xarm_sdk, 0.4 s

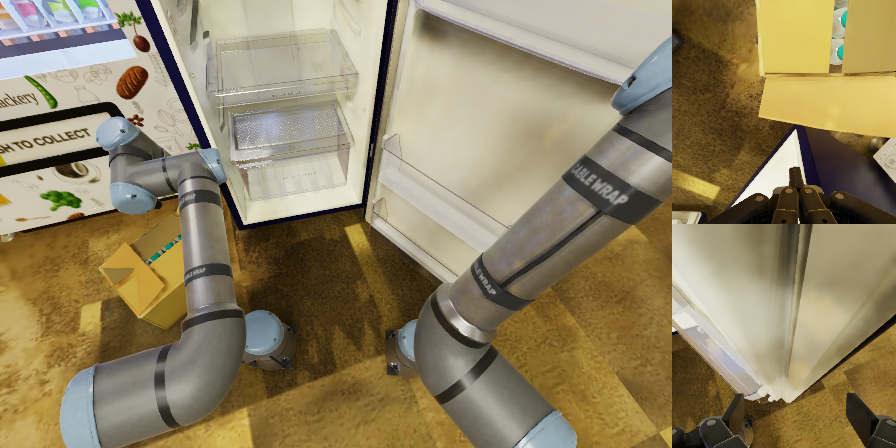R 151 -451 723, 48 1 -88, -1 -100 -2, 88. L 336 425 360, 19 -14 -97, 61 79 0, 0. Camera -179 -5 1087, 52 4 -85, 5 -100 -1
right.set_servo_cartesian([151.0, -450.8, 723.1, -178.9, -28.7, -1.2])
right.set_gripper_position(850)
left.set_servo_cartesian([336.2, 424.5, 359.5, 179.9, 13.9, 142.6])
left.set_gripper_position(2)

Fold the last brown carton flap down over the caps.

left.set_servo_cartesian([344.0, 412.1, 269.0, 180.1, 16.9, 142.6])
left.set_gripper_position(1)
